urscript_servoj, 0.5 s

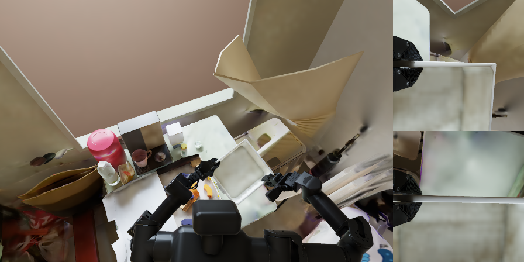R joints -24 -81 39 -107 25 -21 43, 429 -322 247, 36 29 -88, 60 66 46, 10. L joints -14 19 -34 -122 -2 50 -16, 509 -38 295, 69 -57 -45, -71 -65 -26, 10. Camera -106 42 1516, 56 4 -83, 7 -100 0
servoj([-0.4134, -1.4132, 0.6818, -1.8661, 0.4334, -0.3630, 0.7571]) # right
rq_move(230) # right
servoj([-0.2369, 0.3234, -0.5942, -2.1282, -0.0387, 0.8797, -0.2801]) # left
rq_move(231) # left

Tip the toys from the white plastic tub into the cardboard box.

servoj([-0.4356, -1.3715, 0.6901, -1.7791, 0.3603, -0.4144, 0.8485]) # right
rq_move(255) # right
servoj([-0.3279, 0.2747, -0.6123, -2.0357, -0.0019, 0.9664, -0.3477]) # left
rq_move(255) # left
